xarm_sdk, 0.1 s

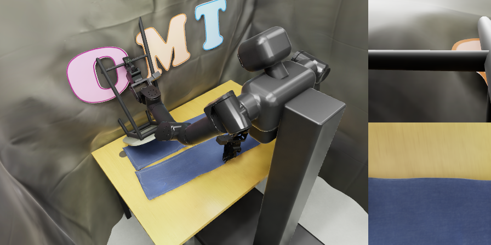R 214 22 23, 6 40 -92, 99 -16 0, 10. L 722 272 557, 72 2 70, 70 2 -72, 14. Camera -491 762 1208, 62 -42 -66, -61 -79 -7
right.set_servo_cartesian([214.2, 21.8, 22.9, -179.8, -23.6, 80.6])
right.set_gripper_position(78)
left.set_servo_cartesian([721.9, 272.2, 557.1, -45.8, 0.2, -88.4])
left.set_gripper_position(114)

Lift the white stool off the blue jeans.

right.set_servo_cartesian([214.2, 21.8, 23.0, -179.8, -23.7, 80.6])
right.set_gripper_position(0)
left.set_servo_cartesian([733.7, 257.6, 585.9, -44.2, 0.1, -89.4])
left.set_gripper_position(0)
